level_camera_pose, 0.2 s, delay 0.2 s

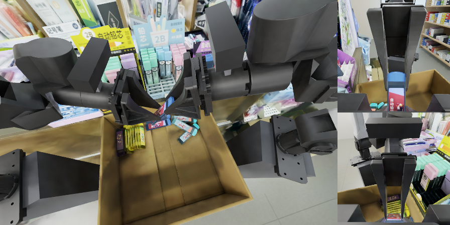R 2 239 148, -94 34 3, 4 1 100, 28. L -31 274 150, 98 18 -3, -3 -1 -100, 27. Camera 519, 0 88 48, 100 0 0
R501560287406534503504501600028 L492568288598518497497499400027

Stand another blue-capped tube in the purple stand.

R501560287406534503504501600018 L492568288598518497497499400044
